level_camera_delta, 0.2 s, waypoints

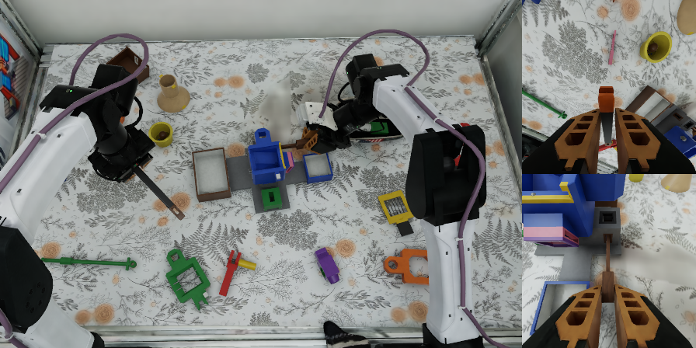R 98 811 448, -70 70 -12, -16 1 99, 12. L -250 721 343, -1 100 9, 71 -6 70, 14. Camera 845, -1 91 42, 100 1 0

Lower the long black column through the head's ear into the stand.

R499502500500500500488 L525466518520515516486
